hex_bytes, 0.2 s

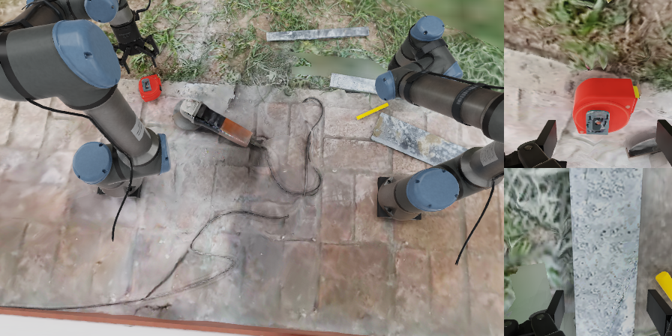R 491 1096 529, 2 100 -9, -20 -8 -98, 75. L -369 1042 567, 13 87 -48, 96 0 27, 87. Camera 1122, 1 98 21, 100 -1 0

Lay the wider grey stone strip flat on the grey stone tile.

7FE7FE830800800800266800800800800800800014
